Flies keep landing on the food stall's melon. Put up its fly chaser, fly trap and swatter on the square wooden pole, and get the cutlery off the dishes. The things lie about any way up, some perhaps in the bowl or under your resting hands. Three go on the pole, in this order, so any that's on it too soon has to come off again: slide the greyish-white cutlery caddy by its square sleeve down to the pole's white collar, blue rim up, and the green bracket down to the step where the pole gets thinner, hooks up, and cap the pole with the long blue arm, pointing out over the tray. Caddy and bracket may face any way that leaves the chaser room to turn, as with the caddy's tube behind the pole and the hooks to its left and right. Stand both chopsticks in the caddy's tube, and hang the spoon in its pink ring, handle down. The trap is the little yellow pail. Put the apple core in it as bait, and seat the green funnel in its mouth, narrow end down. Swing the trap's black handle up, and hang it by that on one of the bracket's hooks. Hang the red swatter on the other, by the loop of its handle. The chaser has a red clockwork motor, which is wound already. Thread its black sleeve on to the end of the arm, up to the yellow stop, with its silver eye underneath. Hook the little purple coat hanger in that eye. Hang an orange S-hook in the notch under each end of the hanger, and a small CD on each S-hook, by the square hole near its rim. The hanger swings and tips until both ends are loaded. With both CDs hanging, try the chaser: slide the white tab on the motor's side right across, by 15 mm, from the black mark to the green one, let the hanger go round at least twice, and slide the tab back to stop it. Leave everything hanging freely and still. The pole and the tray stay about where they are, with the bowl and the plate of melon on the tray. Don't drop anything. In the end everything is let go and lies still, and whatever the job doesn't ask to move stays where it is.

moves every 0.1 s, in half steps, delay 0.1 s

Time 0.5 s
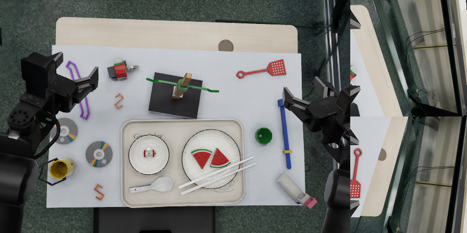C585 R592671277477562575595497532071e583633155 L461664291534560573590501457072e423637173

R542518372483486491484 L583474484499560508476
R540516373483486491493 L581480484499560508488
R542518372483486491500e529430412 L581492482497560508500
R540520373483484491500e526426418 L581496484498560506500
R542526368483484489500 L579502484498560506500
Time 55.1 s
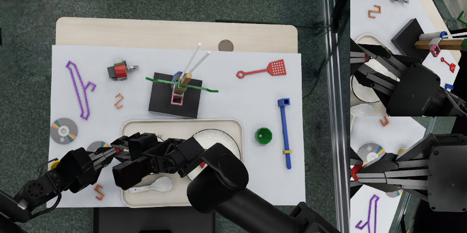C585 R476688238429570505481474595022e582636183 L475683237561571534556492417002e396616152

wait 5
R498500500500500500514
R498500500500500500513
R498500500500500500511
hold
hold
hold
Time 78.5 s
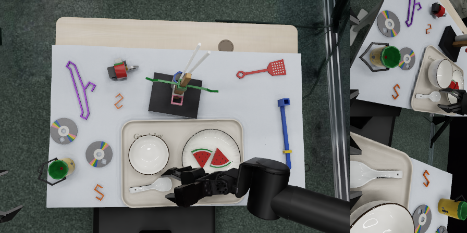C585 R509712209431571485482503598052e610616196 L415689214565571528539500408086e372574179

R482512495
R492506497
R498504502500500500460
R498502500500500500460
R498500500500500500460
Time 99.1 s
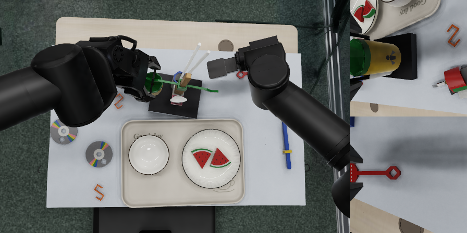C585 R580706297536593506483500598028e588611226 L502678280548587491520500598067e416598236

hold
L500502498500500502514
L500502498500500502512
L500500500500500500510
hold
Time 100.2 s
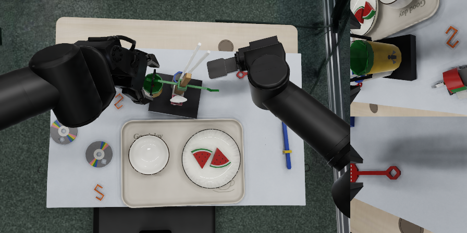C585 R580706297536593506483500598028e588611226 L501677280548587490520500598078e415597236

L463424511
L477450512
L494484506
hold
hold
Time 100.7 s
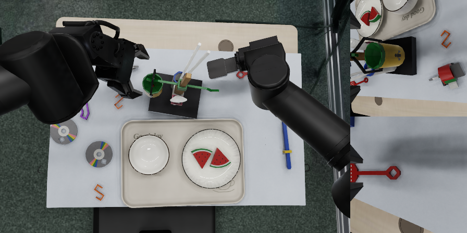C585 R580706297536593506483500598028e588611226 L495666282548587491519500598078e409591235

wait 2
R510528501
R518558503
R518550495
R516534497
R514532501
R510522497
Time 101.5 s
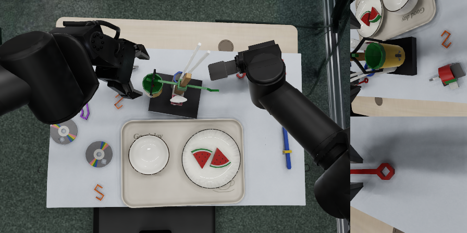C585 R583716298535593507482499598028e582614227 L495666282548587491519500598078e409591235

R506510496
R504504500500500500472
R502502498500500500472
R502502498500502500484
R502502498498502500493
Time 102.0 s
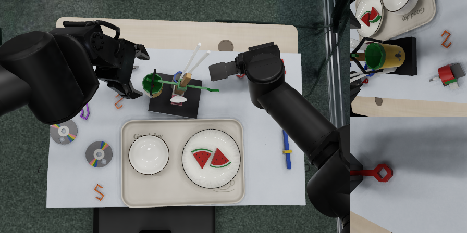C585 R583718298536593507482499598007e579614227 L495666282548587491519500598078e409591235

R504502498498500500493
R504502496500500500493
R502488496
R502474496
R506448500
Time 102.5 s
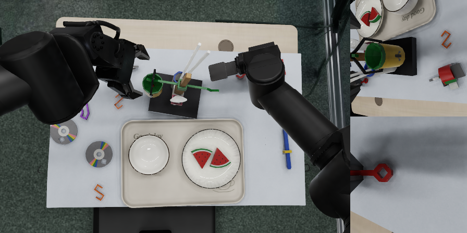C585 R583717297535593507483500598008e580614227 L495666282548587491519500598078e409591235

R504428504
R504452506
R500484506
hold
R504498500
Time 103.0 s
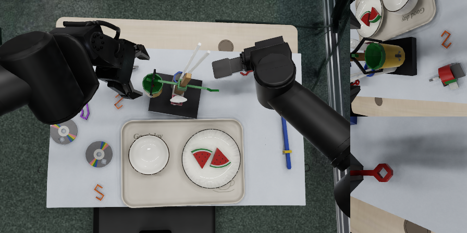C585 R583707297535593507483499598008e590611226 L495666282548587491519500598078e409591235

hold
R504498500
R504500500
R504500500
R504500500
R504498500
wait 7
R486492495497504510493
R473484490496506522493
R460468481497510536493
R451458468497516544493
R447448458500518550493
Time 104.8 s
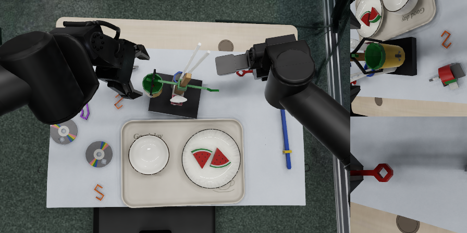C585 R577702294517599502489499599008e597609222 L495666282548587491519500598078e409591235

R444442450502516552493
R448436444504516552493
R443434442504516552493
R442434444502516552493
R440432446500514552493
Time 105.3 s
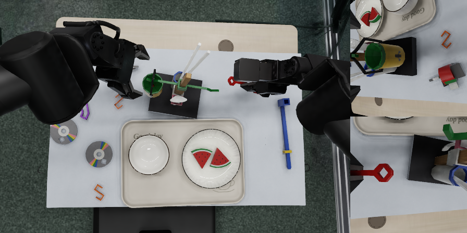C585 R561685281470595505506496600008e613606206 L495666282548587491519500598078e409591235

R449444458499512542493
R457456467499510534493
R464468479498508526493e506510467
R477480488499506516493e500510476
R483490491499502510493
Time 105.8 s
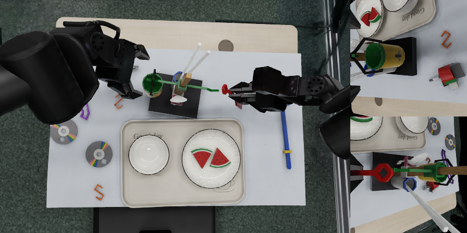C585 R550673273442581509516501599008e620605195 L495666282548587491519500598078e409591235

R494498496
hold
hold
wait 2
R492506501500502498493
R488514501500502496493
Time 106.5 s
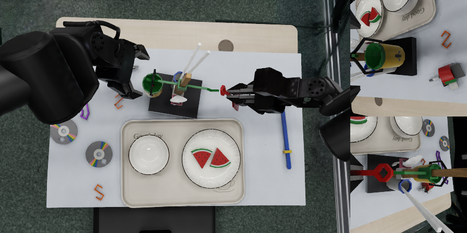C585 R549673272440580509516501599008e619606194 L495666282548587491519500598078e409591235

R484516501
R484514503
R486514505
R486516505
R486514505503500512493
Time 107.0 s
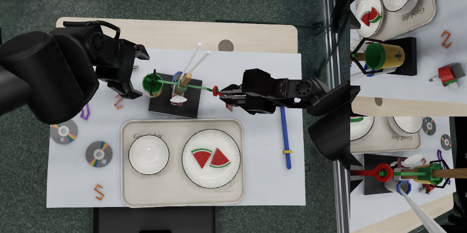C585 R545676272441580509517502599008e617609195 L495666282548587491519500598078e409591235

R482510503506500526493
R488514501504502532493
R486514501502502532493
R486512501502502530493
R486510501504502526493
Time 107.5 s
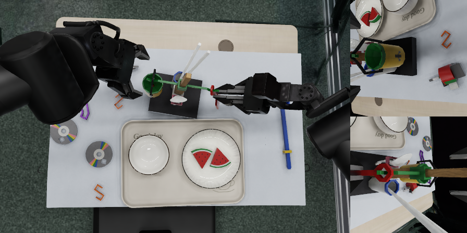C585 R541679273424563512516501599008e614613192 L495666282548587491519500598078e409591235

R490508501504500520493
R490508501502500522493
R490508503502502524493
R490510501502502520493
R496508502501502510493
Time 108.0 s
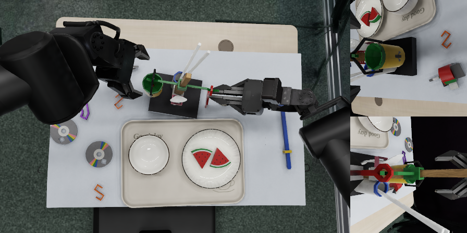C585 R538680273413547514516501599008e608619192 L495666282548587491519500598078e409591235

hold
hold
hold
hold
R498498500500500500514
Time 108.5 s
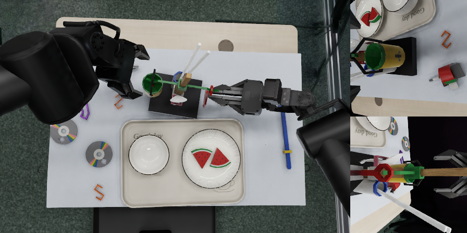C585 R537681274411543514517502599008e606621192 L495666282548587491519500598078e409591235

R498498500500500500513
R500500500500500500510
hold
hold
hold
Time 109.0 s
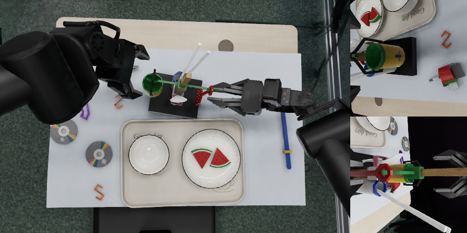C585 R537681274411543514517502599019e607621192 L495666282548587491519500598078e409591235

hold
R518492497
R534484495
R528488498
R522490496
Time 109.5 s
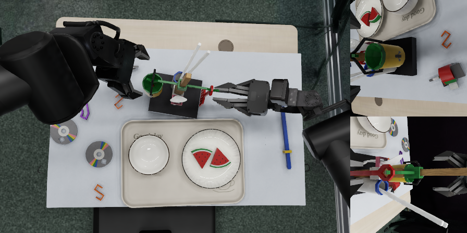C585 R541679273411543514517502599019e608619191 L495666282548587491519500598078e409591235

R524490494
R528490496
R520490496
R516492497
R516494497
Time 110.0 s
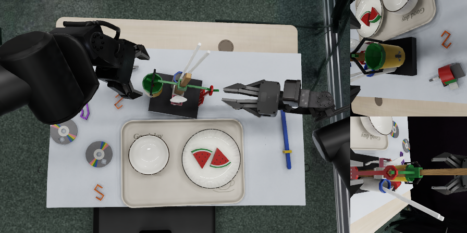C585 R546676272411543514517502599019e611617189 L495666282548587491519500598078e409591235

R516494497
R516494497
R514494497
R508496497
hold
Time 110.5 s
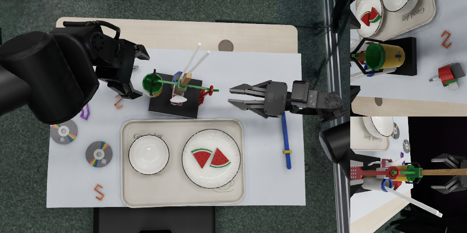C585 R549675272411543514517502599019e613616188 L495666282548587491519500598078e409591235

hold
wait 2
R515510493498510498500
R531520488498522498500
R552534474496534494511
R566542465493544492511
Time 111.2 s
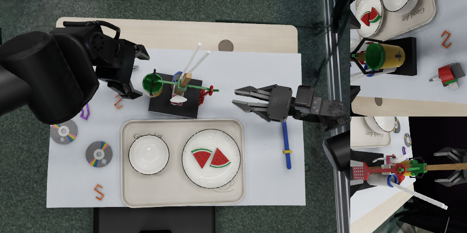C585 R554677271414544525529502596021e616614183 L495666282548587491519500598078e409591235

R577550456491550493507
R578556450491552493500
R580556448491554493500
R582556448489554493500
R582556450489554493500
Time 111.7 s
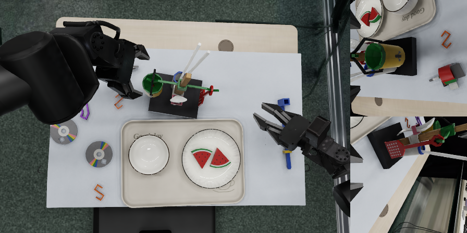C585 R575689263438551560571503571030e622606166 L495666282548587491519500598078e409591235

R583554452491556493500e485502435
R580554450491556493500e475512434
R582556450491558493500
R571546458494550494500
R559540463494540496500
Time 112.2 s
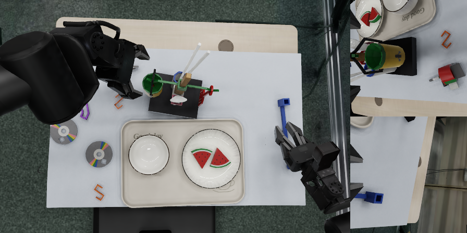C585 R596702252479559578597500526030e618607152 L495666282548587491519500598078e409591235

R544528477496528496500
R529520484498520496500
R514510493500510498500
R504504496
hold
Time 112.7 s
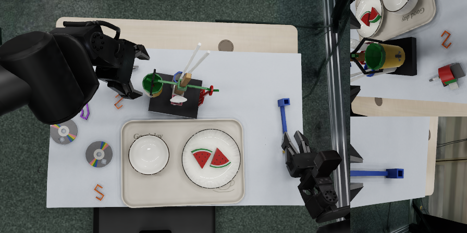C585 R605708248495561579600498507030e614610148 L495666282548587491519500598078e409591235

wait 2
R498518524
R496538546
R493528545
R497518534
R498520528
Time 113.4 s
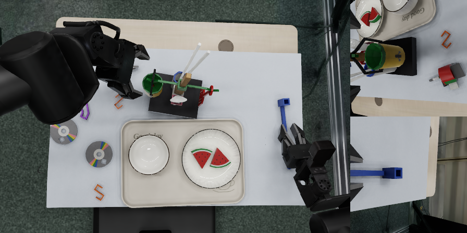C585 R605713254496561579600498507030e611616153 L495666282548587491519500598078e409591235

R498514520
R497506512
R498504504500500500470
R496502500498500502470
R496502500498500502483
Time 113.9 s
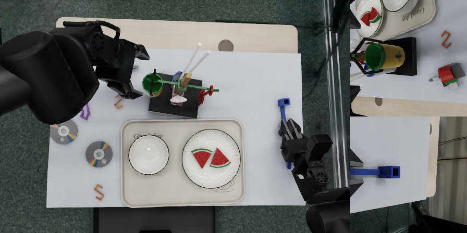C585 R605715257496561579600499506014e609619155 L495666282548587491519500598078e409591235

R498502500500498500491
R500502500500500500491
R500502500500500500491
R498488500
R498474500
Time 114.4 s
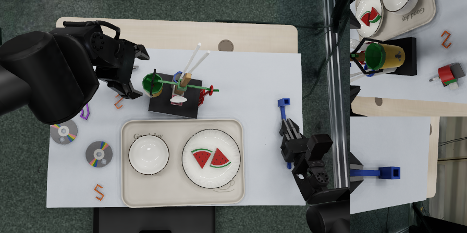C585 R604715257495561579600499507010e609618155 L495666282548587491519500598078e409591235

R500448502
R500430500
R500454500
R500488498
R500502496
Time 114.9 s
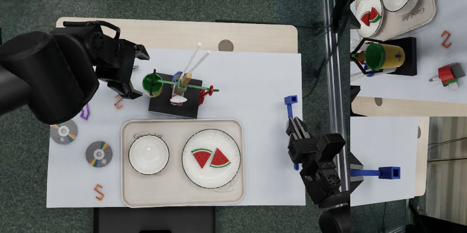C585 R604704258495561579600499507010e615611152 L495666282548587491519500598078e409591235

hold
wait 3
R483490493506506500490 L483514507498494502500
R467478484514514501490 L463530515496488504500
R436464473525518508491 L446558532494476506486
R421454466531522512491 L441578543493468509486
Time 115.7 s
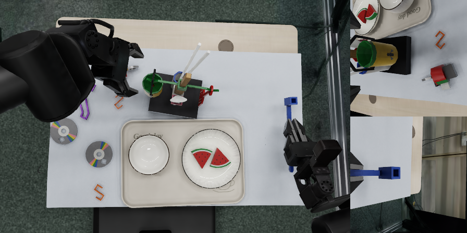C585 R600700256501554584600499500010e612612148 L490670285547588492513502599076e409593235

R409446463536518519490 L443598542493464513490
R405438465538514523491 L447608544497462514500
R409434469538508529491 L456598529501470514500
R408432473539502533490e419526460 L459584515503476512500
R414432480537494535490e430522473 L471560508503484510500
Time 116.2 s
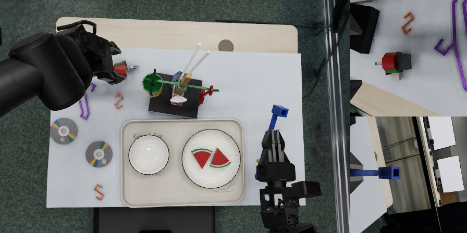C585 R578682249504523597597522491010e596618136 L477694295537593504483502599065e415601234

R417432484535490539491 L478542502503490508500
R425432490533484540491 L490518503
R421432496531480542491 L494508498
R430432501527476544491
R430432505526472546491
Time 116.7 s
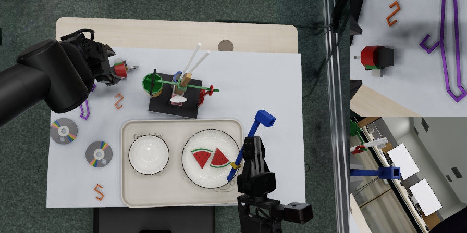C585 R558664246488491599582556515010e586623133 L474701296533594508477500597065e417604233

R436434507524470546491
R438436509522470548491
R441440511520468549491e502512520
R443440512518468549491
R451444514516468551491
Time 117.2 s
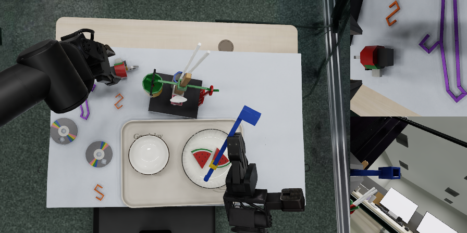C585 R542648247473463589542579545010e587625139 L473701296533594508477500597065e417604233

R453446514514466551491
R455450517512466551491
R457452517510466553491
R461456517508468554491
R463460517506468554491e481522534
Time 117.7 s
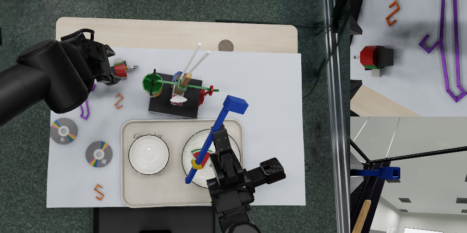C585 R532636251472441576485581557010e588629147 L473701296533594508477500597065e417604233

R463466519504468556491e473524534
R469470520502472556491
R469476520498472556491
R467478521496470556491
R469482520494472557491
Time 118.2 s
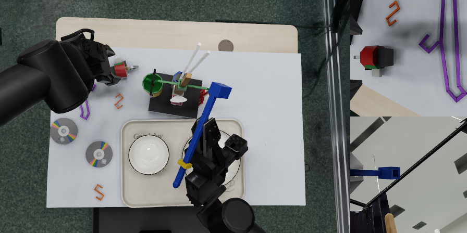C585 R524629255487430570432558545010e582634156 L473701296533594508477500597065e417604233

R471486520492474557491
R471492518488476557491
R471496520486476557491
R475500516488480549491
R479502514487486539491
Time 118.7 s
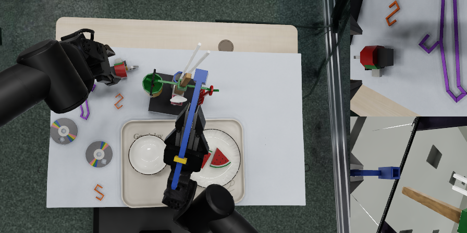C585 R519627260507436576404516522010e574638164 L473701296533594508477500597065e417604233

R485502509490490527491
R486500505493492519491e504502522
R494502504497496508491e512500521
R494496500
hold
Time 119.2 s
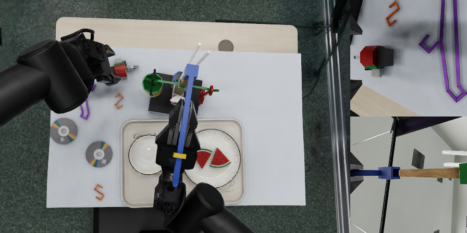C585 R516628262513444582401499515010e572639167 L473701296533594508477500597065e417604233

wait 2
R498506500502500500491
R500516502504502500491
R498518502
R496516502e506500526
R496514500e510500527
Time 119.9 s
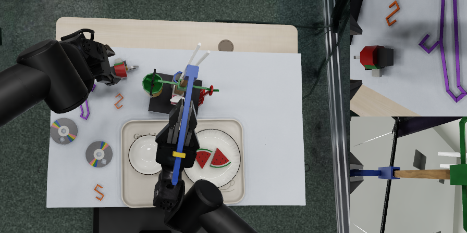C585 R516631263514442580401499516010e571639169 L473701296533594508477500597064e417604233

R496514502
R498516500
R500518500
R500514500
R500514500e504500520
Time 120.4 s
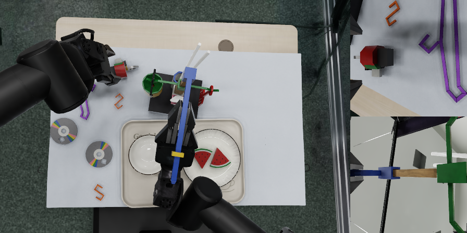C585 R516635262513442580401499516010e572639173 L473701296533594508477500597064e417604233

R500514500e506498524
R498518500
R498512500
R500504500
hold
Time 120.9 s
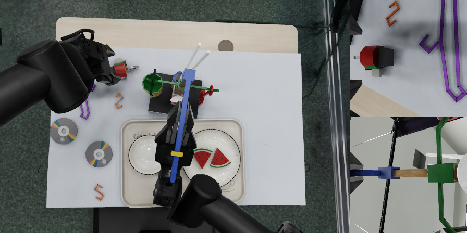C585 R516638262513442580401499516010e573639176 L473701296533594508477500597064e417604233

hold
hold
R500500500500500500514
R500500500500500500512
R500500500500500500510
hold
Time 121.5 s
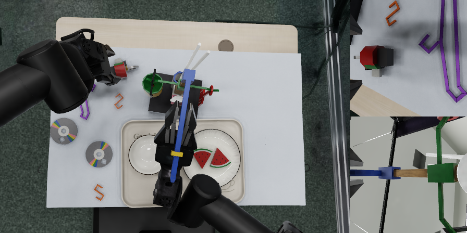C585 R516638262513442580401499516020e573639176 L473701296533594508477500597064e417604233

hold
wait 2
R497510484
R494522470
R492520477
R492516481
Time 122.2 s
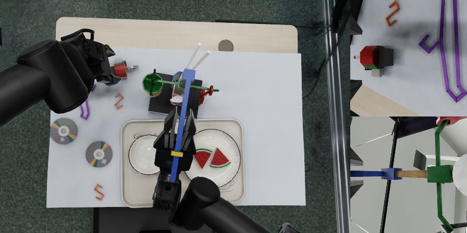C585 R516640259514442580401499516021e572639175 L473701296533594508477500597064e417604233

R494516476
R494518476
R494514480
R495510484
R495510484
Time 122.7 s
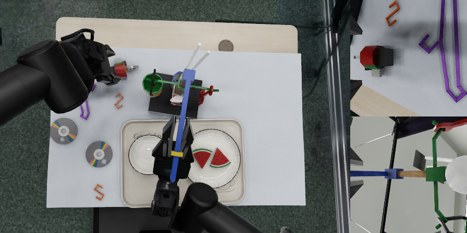C585 R515643255514442580401499516021e571639174 L473701296533594508477500597064e417604233

R495510486
R495510486
R495510486
R495506490
R498502496
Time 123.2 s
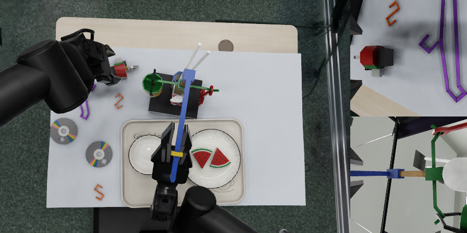C585 R514645252514442580401499516021e571639173 L473701296533594508477500597064e418604233

hold
hold
L510528503
L520556504
L516550497498498500500
L506536500
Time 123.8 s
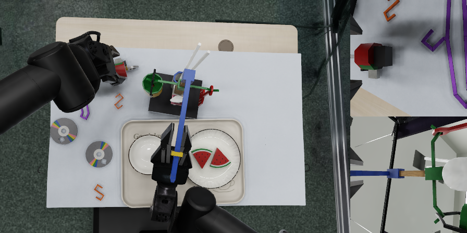C585 R514646251514442580401499516021e571639173 L476707296533594508477500597064e423607234

L506530506
L506522500
L502512498
L498504500498500500460
L500502498498500500460
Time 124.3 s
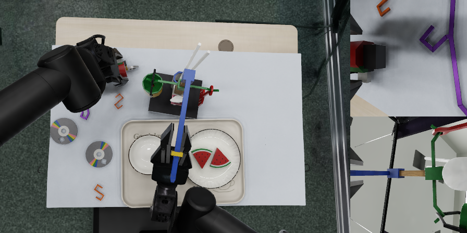C585 R514646251513442580401499516021e571639173 L477713297533594508476500597058e428610234

L498500500500500500460
L500500500500500500460
L500500500500500500460
L500500500500500500460
L500486500
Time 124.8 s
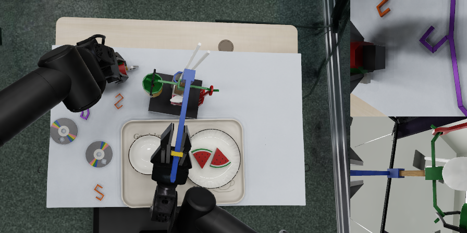C585 R514646251513442580401499516021e571639173 L477713297533594507476501597044e427609234

L500472500
L498446506
L498426506
L501448508
L501478508
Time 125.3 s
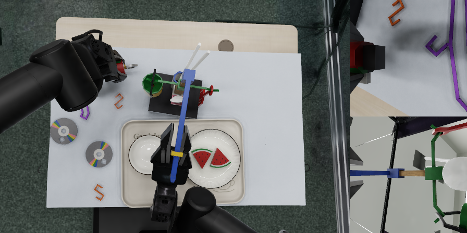C585 R514646251513442580401499516021e571639173 L477703296533594507477501597044e422605234

hold
hold
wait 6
R502498498505502490500 L503492482496492496490
R506496494512506479500 L503486464491486491490
R514496493519512466500 L503476438485478485490
